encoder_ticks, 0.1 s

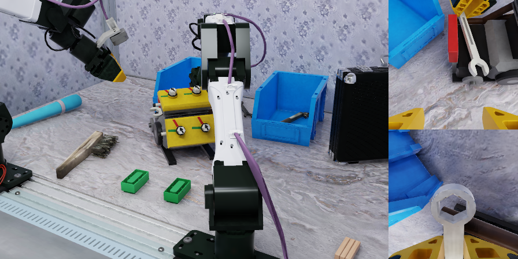R joints 32 150 146 -67 -14 67, 462 41 71, 14 37 -92, -50 -77 -39, 14. L joints -7 72 48 -23 27 26, 328 195 163, 55 -52 -65, -68 -73 1, 44. Camera -575 -594 513, 78 49 -39, 53 -85 -1
2418,3755,3714,1290,1891,2812,14,1964,2865,2595,1786,2360,2342,44

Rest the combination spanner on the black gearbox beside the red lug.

2417,3748,3708,1292,1896,2809,0,1964,2865,2595,1786,2360,2342,45
